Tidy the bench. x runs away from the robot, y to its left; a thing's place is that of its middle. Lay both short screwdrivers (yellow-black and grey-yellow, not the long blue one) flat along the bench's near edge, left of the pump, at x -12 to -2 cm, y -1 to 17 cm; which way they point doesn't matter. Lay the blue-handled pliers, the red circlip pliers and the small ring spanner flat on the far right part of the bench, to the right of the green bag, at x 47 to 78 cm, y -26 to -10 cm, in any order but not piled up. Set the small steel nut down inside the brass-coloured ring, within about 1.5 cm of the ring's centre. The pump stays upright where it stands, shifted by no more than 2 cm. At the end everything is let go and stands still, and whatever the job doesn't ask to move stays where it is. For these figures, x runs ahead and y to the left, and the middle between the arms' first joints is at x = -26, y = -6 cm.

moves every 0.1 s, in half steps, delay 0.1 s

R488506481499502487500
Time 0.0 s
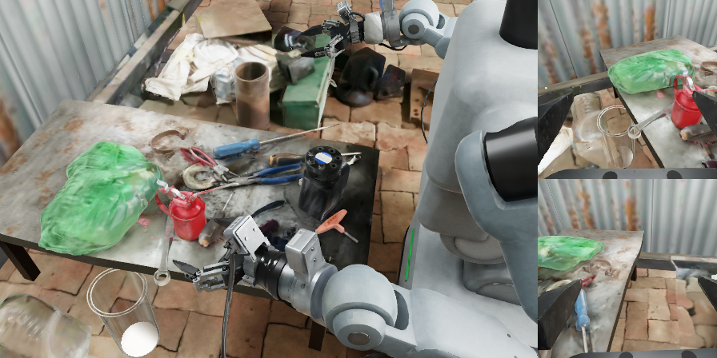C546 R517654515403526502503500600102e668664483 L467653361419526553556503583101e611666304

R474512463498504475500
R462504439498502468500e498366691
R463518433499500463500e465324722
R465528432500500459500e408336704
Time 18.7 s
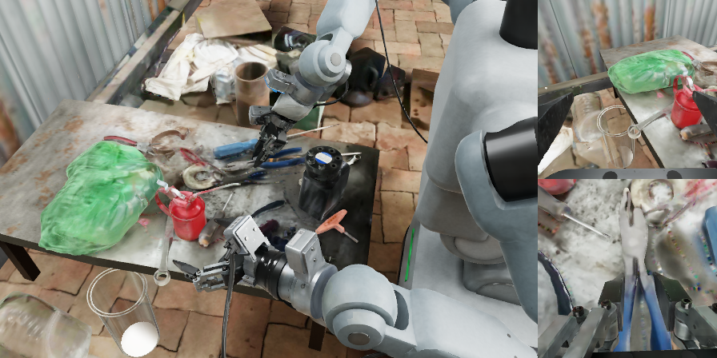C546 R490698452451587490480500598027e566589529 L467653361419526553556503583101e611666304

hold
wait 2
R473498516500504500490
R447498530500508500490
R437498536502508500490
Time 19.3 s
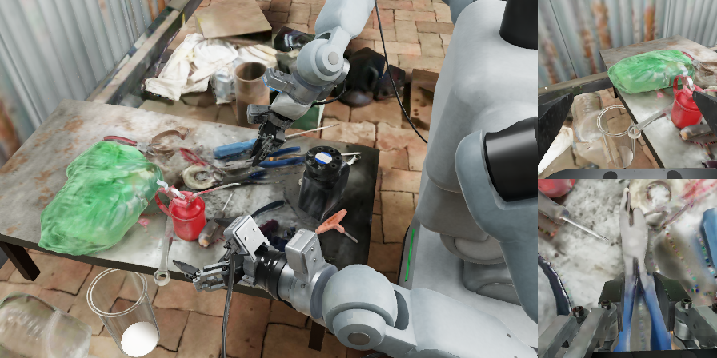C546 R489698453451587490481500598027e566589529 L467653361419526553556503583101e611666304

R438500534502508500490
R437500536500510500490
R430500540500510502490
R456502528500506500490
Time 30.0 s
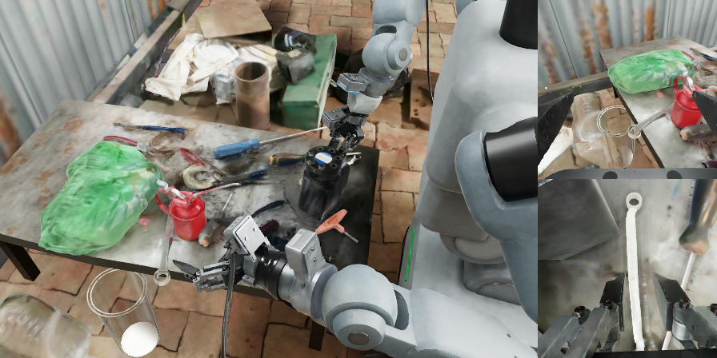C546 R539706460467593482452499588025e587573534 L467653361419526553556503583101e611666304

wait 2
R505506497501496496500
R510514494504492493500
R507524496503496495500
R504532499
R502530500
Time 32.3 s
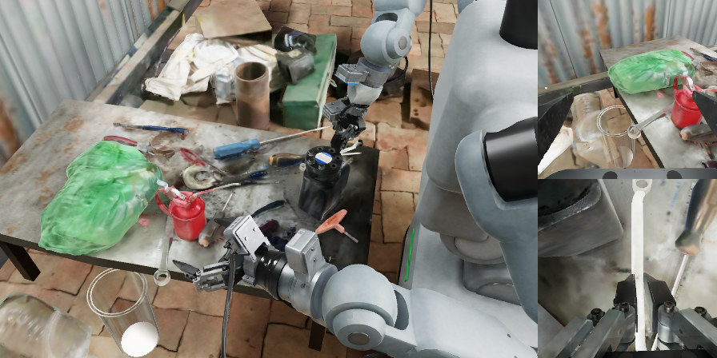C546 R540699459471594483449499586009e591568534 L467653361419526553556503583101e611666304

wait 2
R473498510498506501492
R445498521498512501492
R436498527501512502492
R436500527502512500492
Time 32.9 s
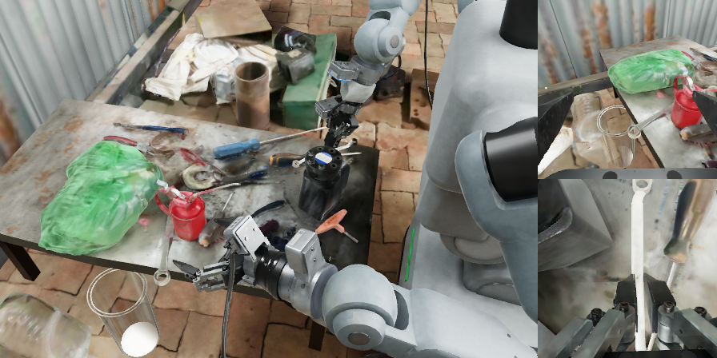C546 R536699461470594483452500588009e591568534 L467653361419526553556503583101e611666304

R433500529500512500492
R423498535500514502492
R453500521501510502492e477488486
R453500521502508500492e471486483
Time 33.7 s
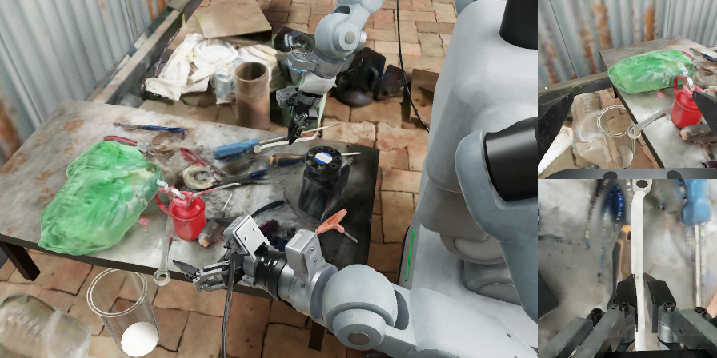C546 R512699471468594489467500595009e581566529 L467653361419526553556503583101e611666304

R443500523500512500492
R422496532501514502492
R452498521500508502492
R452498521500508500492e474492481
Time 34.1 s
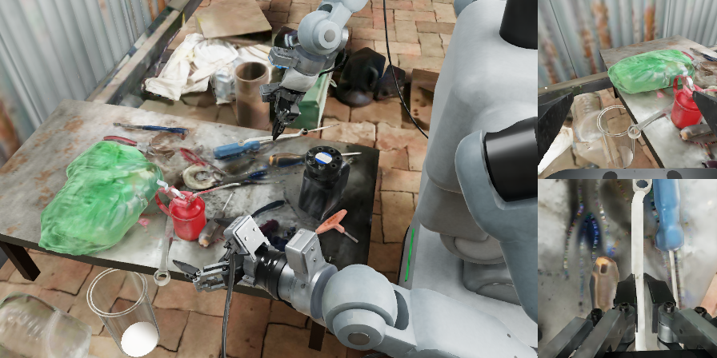C546 R501698476467594492475500597009e576566527 L467653361419526553556503583101e611666304

R442500525500512500492e465492477
R425498535501514502492
R453500521500508502492
R452498519500508500492
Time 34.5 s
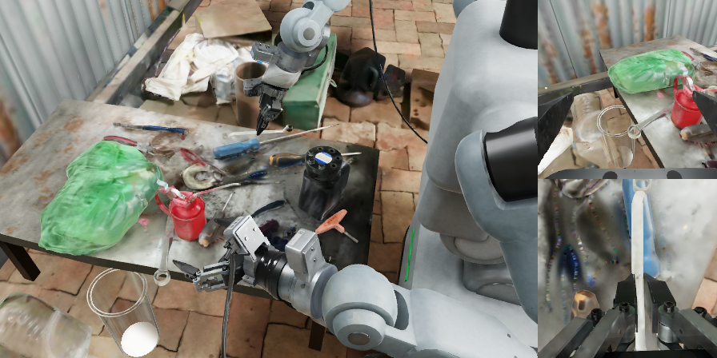C546 R491698480466594494482500598009e570566524 L467653361419526553556503583101e611666304

R443500523500512500492
R422496530501514502492
R452498521502508500492e471494476
R452498521500508500492e469494474
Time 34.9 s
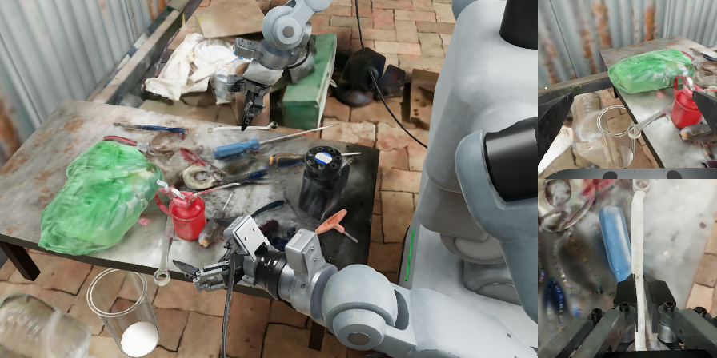C546 R482698484466594496489500599009e566567521 L467653361419526553556503583101e611666304

R442498527500512500492
R425496537501516502492
R452498521501510502492
R452498521501510502492
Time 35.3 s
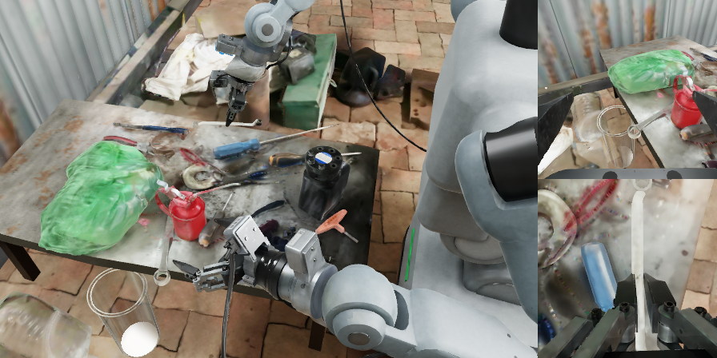C546 R470698489466594499496500600009e559567516 L467653361419526553556503583101e611666304

R442500525500512500492e464508470
R424496531500514500492e457512465
R451496525501508502492
R452498525501508502492
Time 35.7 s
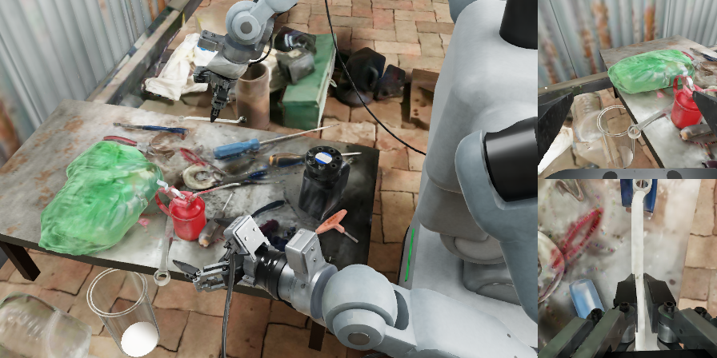C546 R460698493466594502504500600009e553570511 L467653361419526553556503583101e611666304

R442500525500512500492
R425496529500514502492
R448494520500510502492
R452496521500510502492
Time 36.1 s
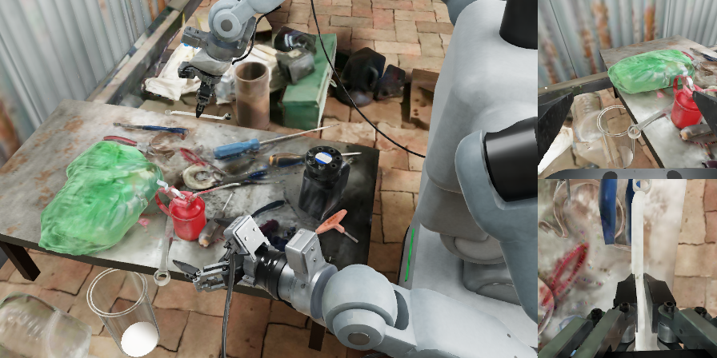C546 R450698498466594504511500599009e547574508 L467653361419526553556503583101e611666304

R440500524500512500492
R424498531501514502492
R449496522501510502492
R453506523501510502492e481550495
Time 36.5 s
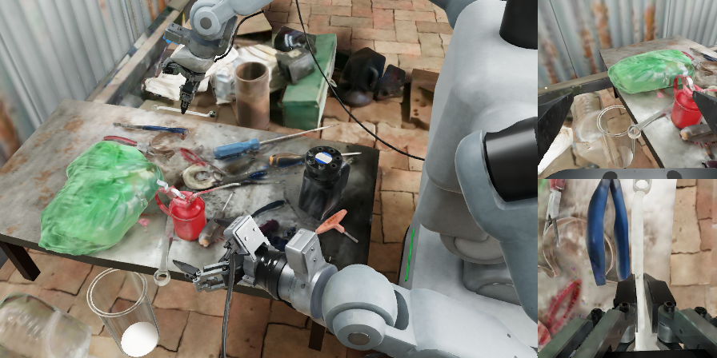C546 R439698502467594506519500598009e542580503 L467653361419526553556503583101e611666304

R447520524500510500492e474570489
R441524522498512501492
R459510517500508502492
R477514517
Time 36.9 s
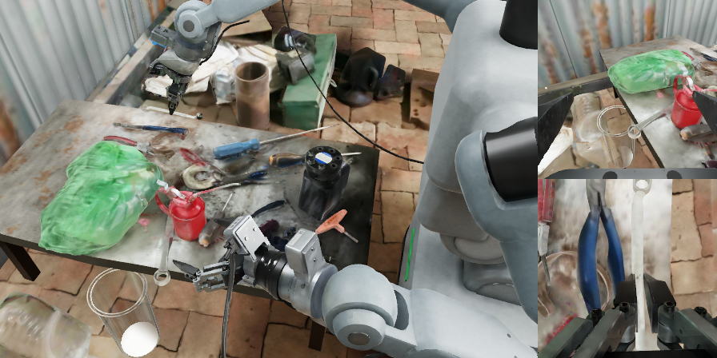C546 R430702505467594507525501597009e536590499 L467653361419526553556503583101e611666304

R488526516e491532494
R492534508502502500492e496538501
R494530500e496532499
R492520500
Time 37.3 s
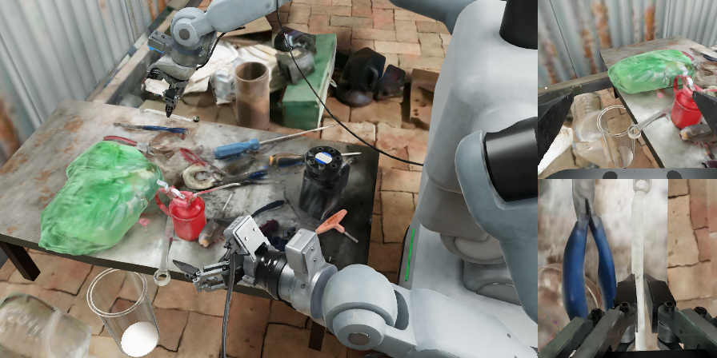C546 R428706508467594510526499597009e534594495 L467653361419526553556503583101e611666304

R493512502500502500492
R496512501
R498514501e502518507
R500516502e505522514
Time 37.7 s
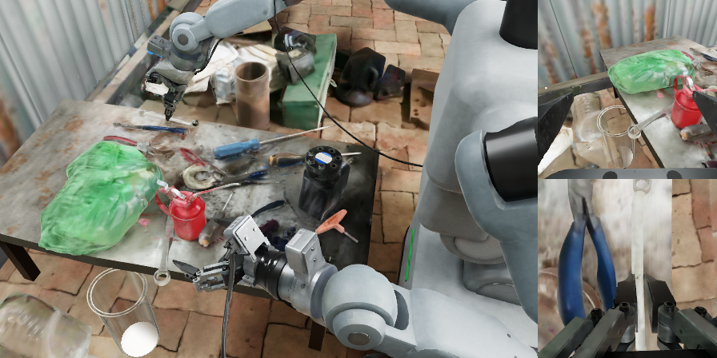C546 R427709508467594510527499596009e532596493 L467653361419526553556503583101e611666304

R499516498
R498508500500500502516
R498504500500500502516e503508505
R500502498498500500514e502506507
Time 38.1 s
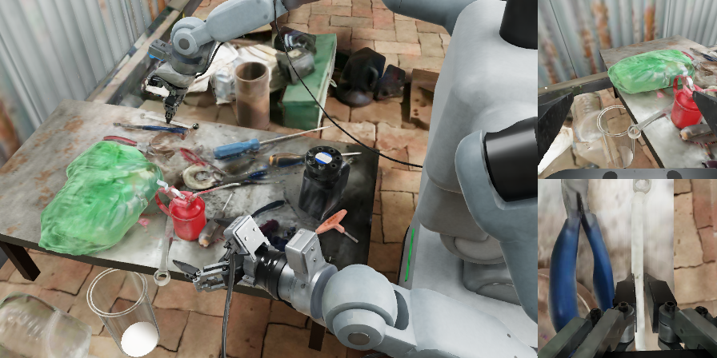C546 R427712508467594510527499596015e533599494 L467653361419526553556503583101e611666304

R500502498498502500505
hold
hold
hold
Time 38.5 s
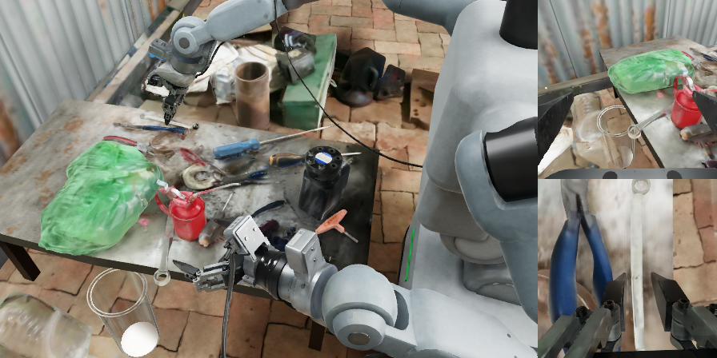C546 R427712508467594509527500596024e533599495 L467653361419526553556503583101e611666304

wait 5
R500482500
R500466500
R498440501
R498426508
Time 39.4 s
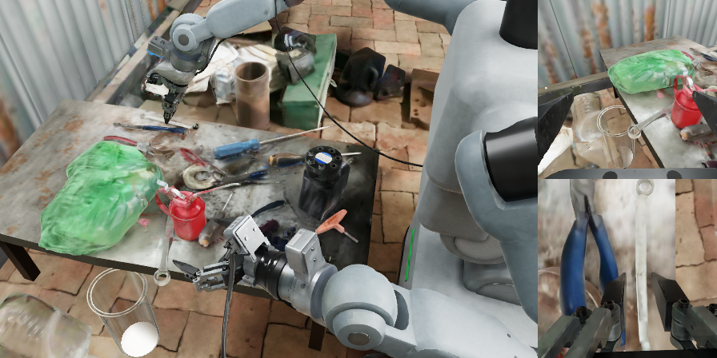C546 R427710507467594509527501596024e533597495 L467653361419526553556503583101e611666304

R525426492502494499500
R554432481504490499500
R573464471500490498506
R578492468500490498506e553454561
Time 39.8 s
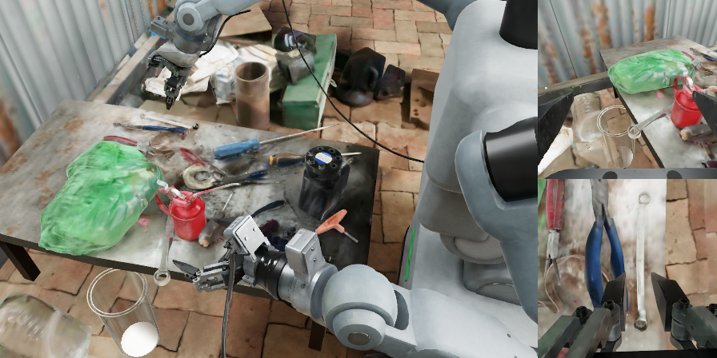C546 R433694505466594508524500597025e537579495 L467653361419526553556503583101e611666304

R579506466500488498500e553476569
R547502466496492499500
R544498465498492500500
R555496470500492500500e536482536
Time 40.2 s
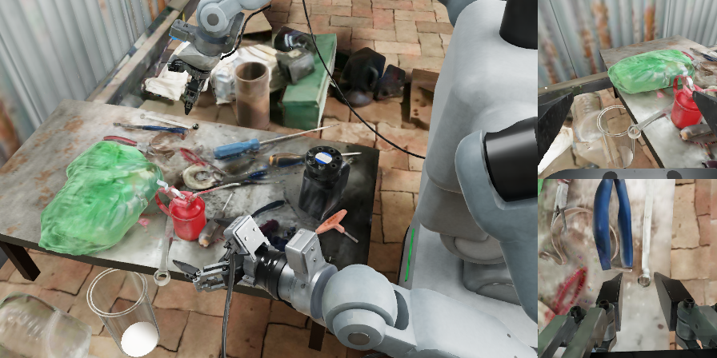C546 R445695499466594507518500598030e545573505 L467653361419526553556503583101e611666304

R570498468500490500500e545480544
R546500472498492500500
R546498472498492500506
R554496472500492500506
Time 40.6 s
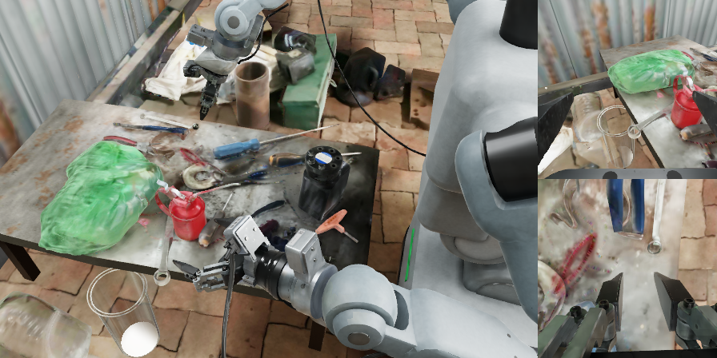C546 R456695494466594505513500599030e551569510 L467653361419526553556503583101e611666304

R569498470500490500505
R547500477500492500500
R548500481500494500500
R555498477500492500500e533492525
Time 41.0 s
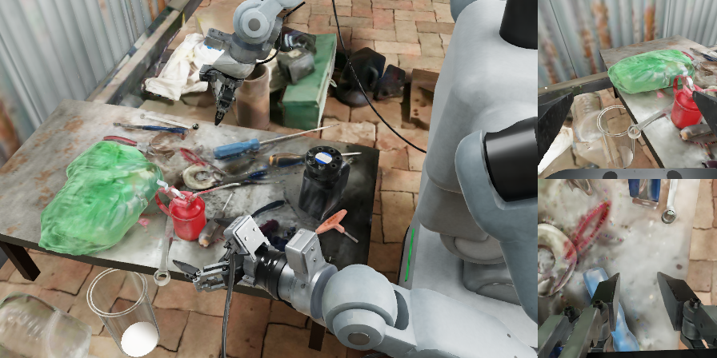C546 R466695489466594503507500600036e557566513 L467653361419526553556503583101e611666304

R571498470500490498500e538492528
R545498476500494500500
R542496471500492502507
R554496472500490502507
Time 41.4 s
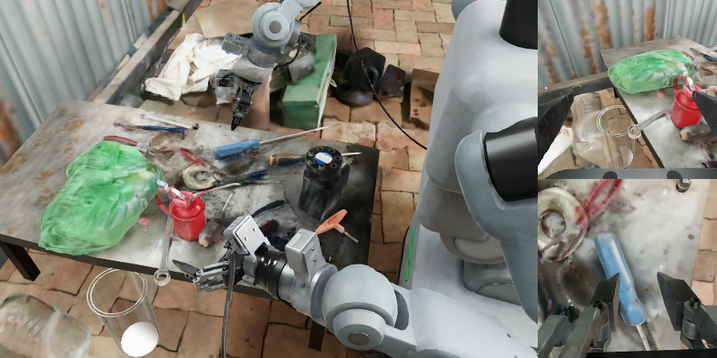C546 R476695484466594501502500600037e562564517 L467653361419526553556503583101e611666304

R570500468500490500505
R548500479500494498500
R547500479500492500500
R555496477500492500500
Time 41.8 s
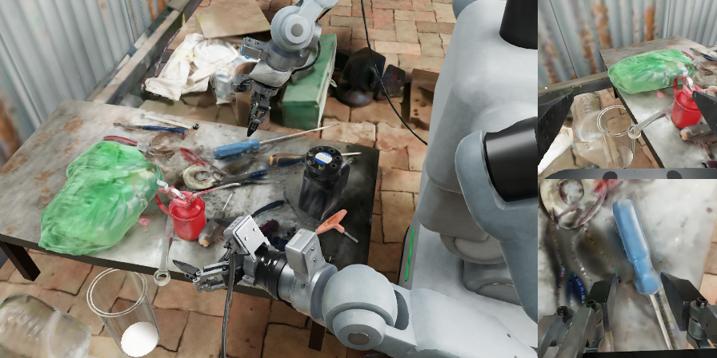C546 R487695479466594499497500600042e567562519 L467653361419526553556503583101e611666304

R572500468500490498500
R545498478500494500500
R547500479500494500507e521502515
R551500478500492502507
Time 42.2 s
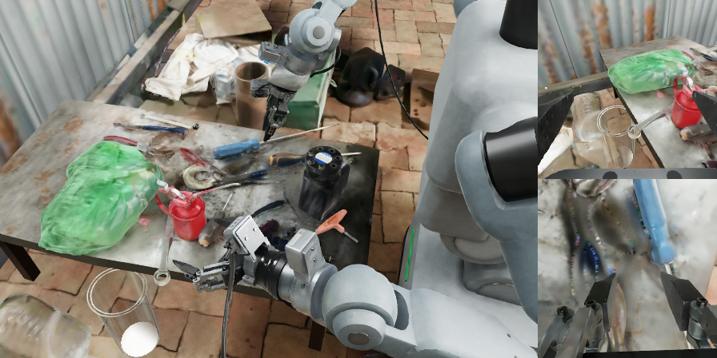C546 R497695474466594498492500600042e570561521 L467653361419526553556503583101e611666304

R557502469498490500505
R547500477500494500500
R532508485500496500500
R523514489
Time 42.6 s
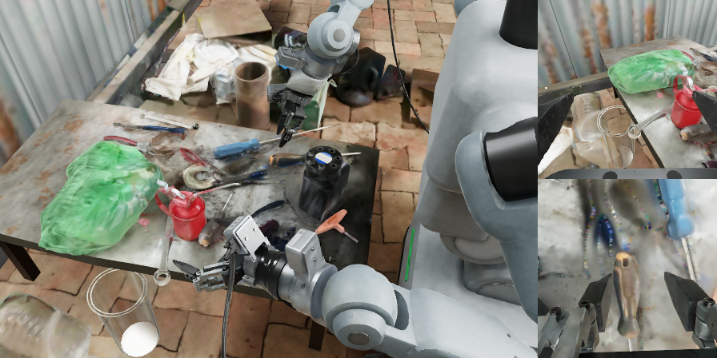C546 R507695469466594496487500599049e574562523 L467653361419526553556503583101e611666304

R518518492500498500500
R518516494
R516514496
R511512497500498500500
